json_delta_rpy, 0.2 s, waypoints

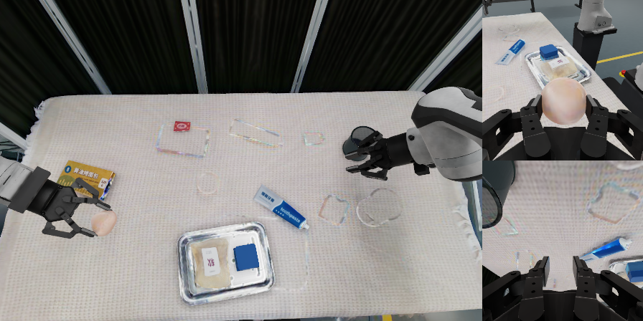R 557 -298 138, 5 64 -77, -100 5 -2, 31. L 359 336 184, -27 -81 -52, -95 31 1, 51. Camera 225 2 857, 41 1 -91, 4 -100 1

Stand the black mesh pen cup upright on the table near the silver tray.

{"right": {"position": {"x": 37.7, "y": -40.2, "z": 3.8}, "rotation": {"roll": 3.9, "pitch": 0.2, "yaw": -1.0}}, "left": {"position": {"x": 0.0, "y": 0.0, "z": 0.1}, "rotation": {"roll": 0.0, "pitch": 0.0, "yaw": 0.1}}}
